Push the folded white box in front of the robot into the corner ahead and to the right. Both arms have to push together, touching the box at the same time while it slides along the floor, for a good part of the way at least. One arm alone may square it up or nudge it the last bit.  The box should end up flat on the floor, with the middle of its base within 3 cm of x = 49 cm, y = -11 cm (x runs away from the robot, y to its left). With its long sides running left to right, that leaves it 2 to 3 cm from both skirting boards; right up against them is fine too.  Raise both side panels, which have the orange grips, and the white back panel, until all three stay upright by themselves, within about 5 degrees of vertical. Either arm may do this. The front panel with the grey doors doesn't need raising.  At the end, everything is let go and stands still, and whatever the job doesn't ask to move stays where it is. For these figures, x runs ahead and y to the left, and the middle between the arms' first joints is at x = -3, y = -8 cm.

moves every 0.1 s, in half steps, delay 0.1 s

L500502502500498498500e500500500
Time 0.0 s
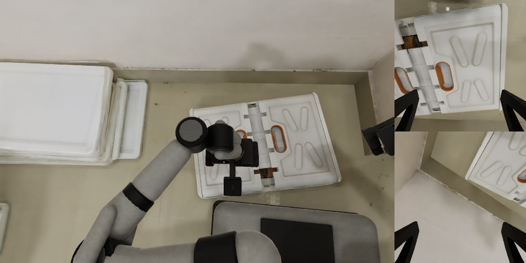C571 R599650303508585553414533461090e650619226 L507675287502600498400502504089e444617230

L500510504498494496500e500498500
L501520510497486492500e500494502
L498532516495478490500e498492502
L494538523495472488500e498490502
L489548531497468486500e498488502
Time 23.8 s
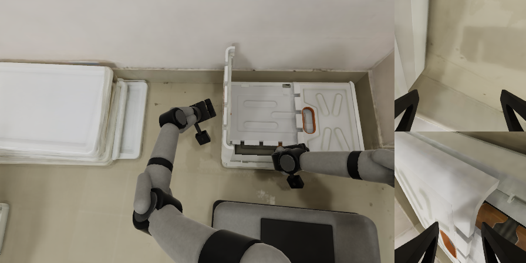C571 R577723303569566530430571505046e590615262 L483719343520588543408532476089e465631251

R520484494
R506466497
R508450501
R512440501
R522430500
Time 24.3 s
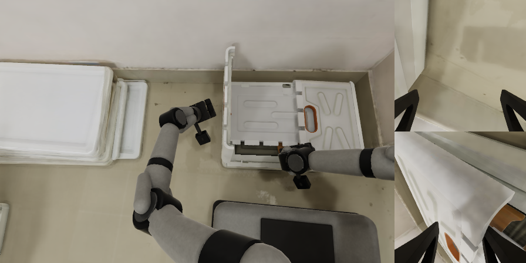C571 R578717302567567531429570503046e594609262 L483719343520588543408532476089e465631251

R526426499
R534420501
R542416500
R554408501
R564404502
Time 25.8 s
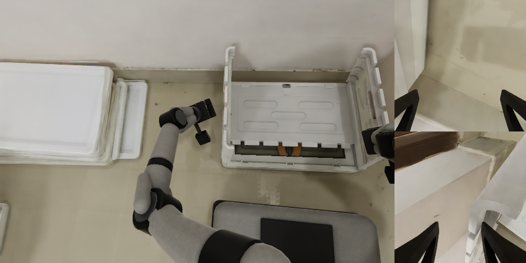C571 R622669301569565531431572505046e620565242 L483719343520588543408532476089e465631251

R535500490
R533502493
R535500492
R533500493e526508481
R488490499e517508492
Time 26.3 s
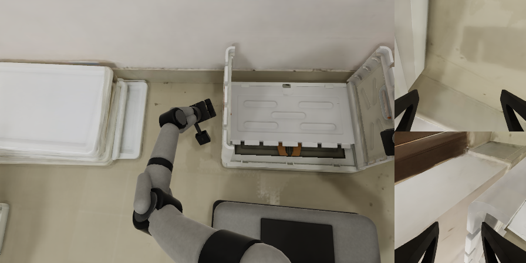C571 R631668300569566531430571505046e625564238 L483719343520588543408532476089e465631251

R450484499
R433484497
R438494500503502508500
R446502503510510515500
R452512505514516523500
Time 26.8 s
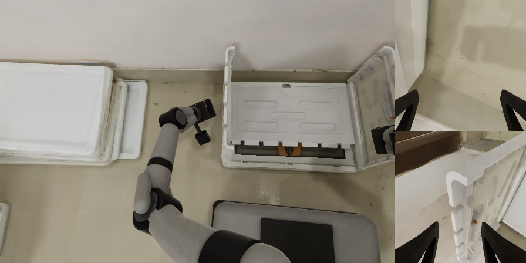C571 R620666301566569531426567510046e626565238 L483719343520588543408532476089e465631251

R458522500515520529500
R464528498513522531500
R462528500513520531500
R458528500515518531500
R458530498515518531500
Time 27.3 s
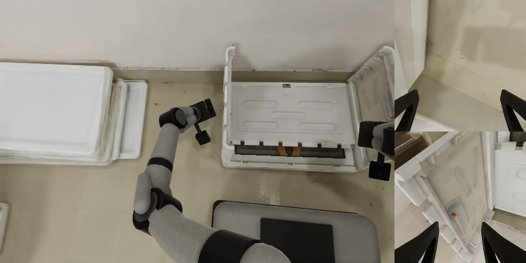C571 R612670302556577531417547530046e629569238 L483719343520588543408532476089e465631251

R460530500515520531500
R460528502515520533500
R462528500515520533500
R466530497515520531500
R468532497513520531500
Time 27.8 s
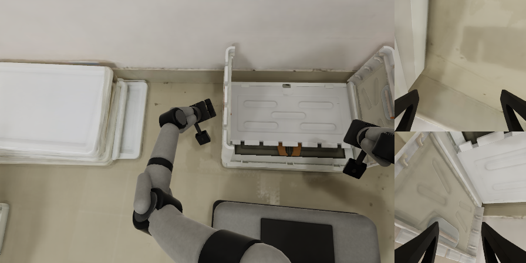C571 R602678304539585536416516552046e633576238 L483719343520588543408532476089e465631251

R468534499513518531500
R472534501515520531500
R476536496517520530500e522552496
R478536496517520530500e521556494
R481538496519520528500
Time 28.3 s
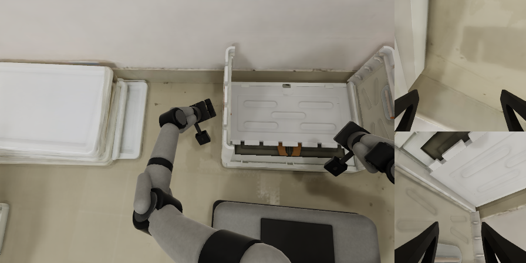C571 R596686305523587544427486567046e637587239 L483719343520588543408532476089e465631251

R484538498519520526500
R482540498519518526500
R486540499519518528500
R490542497519520528500
R497544494519522526500
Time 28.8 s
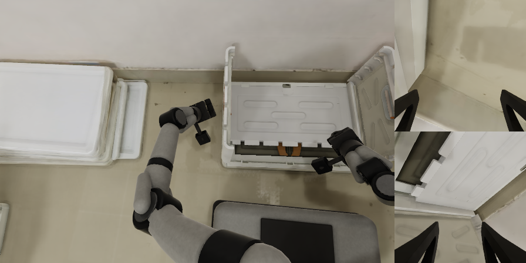C571 R593694306513582556443460572046e639600238 L483719343520588543408532476089e465631251

R497548492519522526500
R501550494519522526500
R503552492517522526500
R503552492517520526500
R503552492517520526500
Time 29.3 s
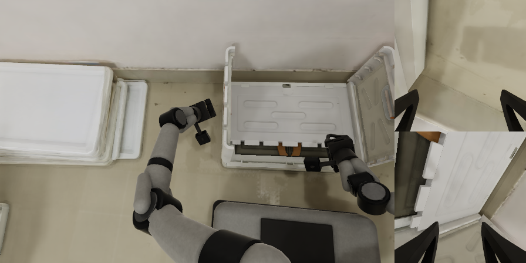C571 R591704307505571571471433569046e640620232 L483719343520588543408532476089e465631251

R503548490515520525500
R501542488512516521500
R497534490510512517500
R497522494505506510500
R494516497505506510500
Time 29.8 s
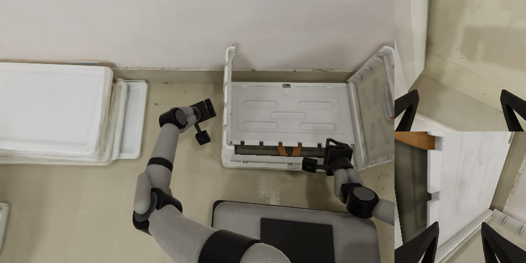C571 R593712306506564577489424564046e639633225 L483719343520588543408532476089e465631251

R494512501507506511500e493536473
R494518501507506511500e493540469
R491522491505506512500
R491518493505506514500
R494512501507506509500
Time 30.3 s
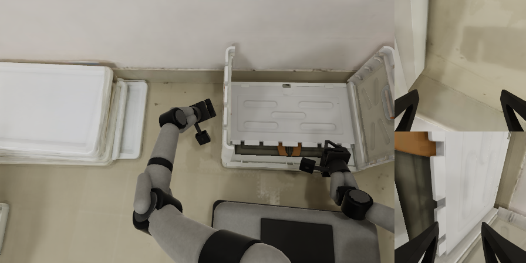C571 R592716306506559580499420560046e638640220 L483719343520588543408532476089e465631251

R498508500503502506500e494520480
R496504498e498514484
R496502496
R498502496
hold
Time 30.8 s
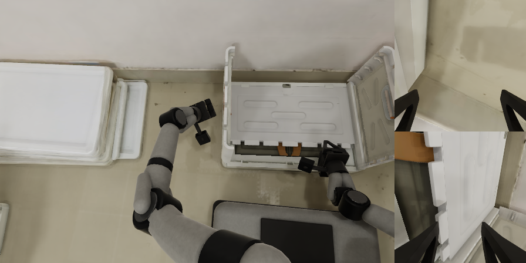C571 R592717306505558582503418557046e636643218 L483719343520588543408532476089e465631251

hold
hold
hold
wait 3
R501514510
R502526518
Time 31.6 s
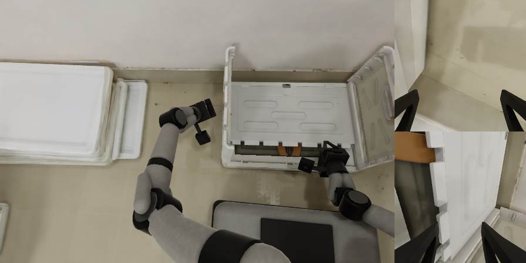C571 R592717306504558581504418558046e636644217 L483719343520588543408532476089e465631251

R506536521
R498536520e474534497
R498530524e473534495
R496528520
R494522521
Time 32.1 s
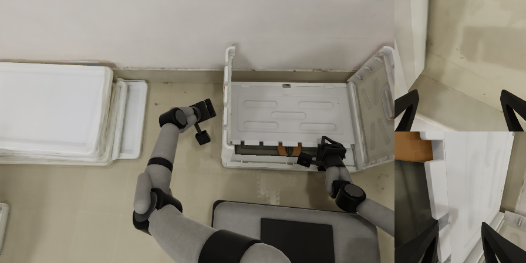C571 R593725312505558581503418558046e631649218 L483719343520588543408532476089e465631251

R497514528
R499504532
R499496532
R500480524e496504502
R499472512e505498493
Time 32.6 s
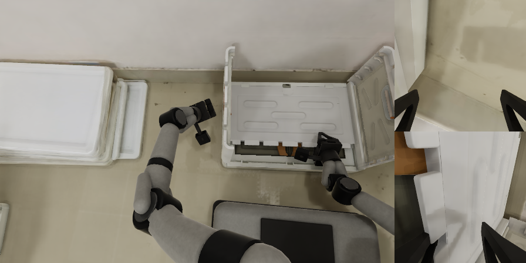C571 R593727317504559581504419559046e629651220 L483719343520588543408532476089e465631251

R499454508
R499448508
R502436516
R504430520
R503420526
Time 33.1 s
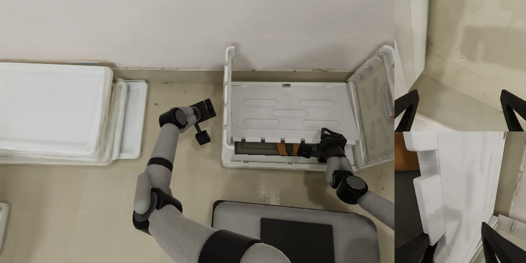C571 R592715319504559581503419559046e633646220 L483719343520588543408532476089e465631251

R503416528
R504408540
R505404548
R506400560
R507402568
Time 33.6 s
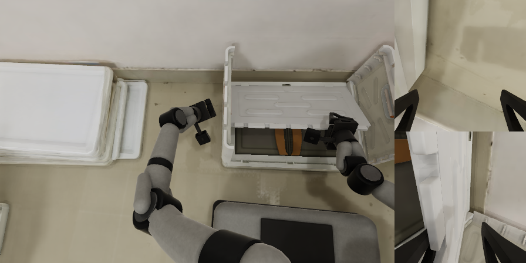C571 R592697326503559581503419559046e637639224 L483719343520588543408532476089e465631251

R508406580
R509410590506502497500
R506430584
R503450574
R503462566
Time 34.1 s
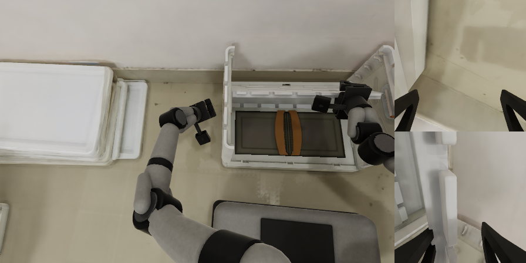C571 R595678345505558582502418558046e636631235 L483719343520588543408532476089e465631251

R501466570
R499468572
R498474562
R498478562e463502536
R497480571e456502541
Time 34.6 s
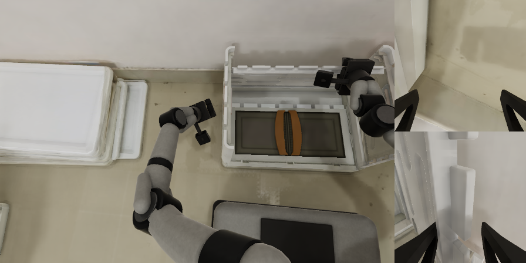C571 R596672362505558581503419558046e629629244 L483719343520588543408532476089e465631251

R497486549
R493490535
R494496537
R499492530
R493486515
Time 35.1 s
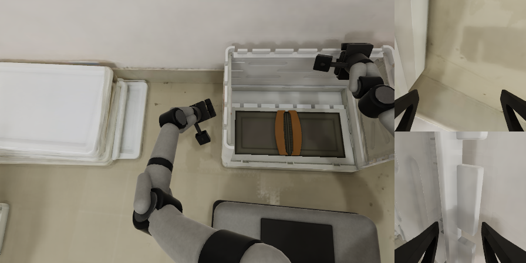C571 R597670372505558581503419558046e625629249 L483719343520588543408532476089e465631251

R493470473
R492454439
R498444418500502500540
R509450413496504500540
R507444411496502500530
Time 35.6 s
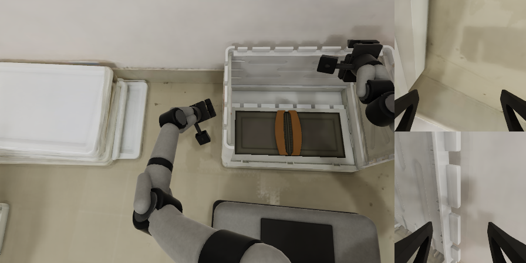C571 R594657359504557582503418556079e632625244 L483719343520588543408532476089e465631251

R505438411498502498511
R505464447
R506490483
R508508499
R504508498
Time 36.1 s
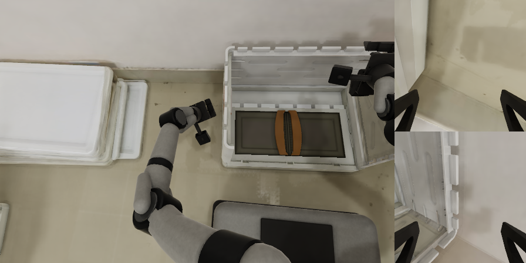C571 R594648348504556583503417556089e640619238 L483719343520588543408532476089e465631251

R504510498
R502506500
R502504500
hold
hold
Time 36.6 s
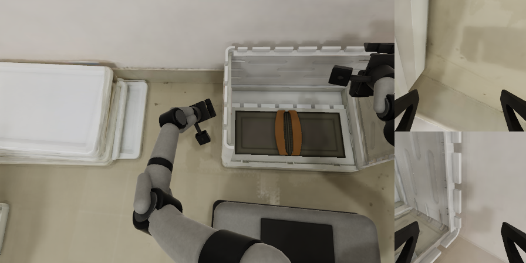C571 R595649348505557582503418557089e640619238 L483719343520588543408532476089e465631251

hold
hold
hold
hold
hold
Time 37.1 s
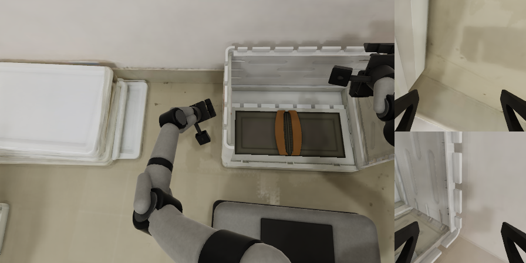C571 R595649348505557582503418557089e640619238 L483719343520588543408532476089e465631251

hold
hold
hold
hold
hold
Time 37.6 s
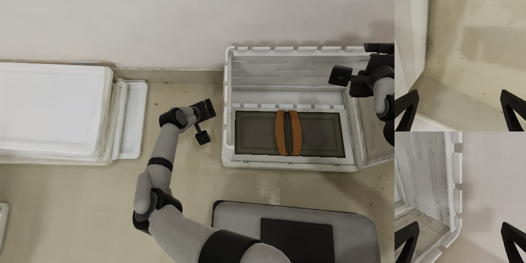C571 R595649348505557582503418557089e640619238 L483719343520588543408532476089e465631251

done
